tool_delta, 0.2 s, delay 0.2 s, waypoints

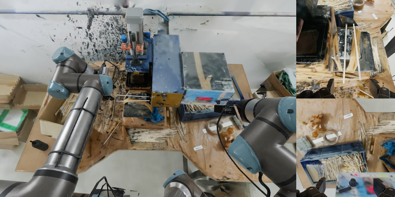R 315 578 286, 0 88 48, -100 -2 4, 87. L -185 719 448, 47 88 -1, -2 0 -100, 67. Camera 996, 0 87 50, 100 0 0

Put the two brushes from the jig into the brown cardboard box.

L514504552500489500492
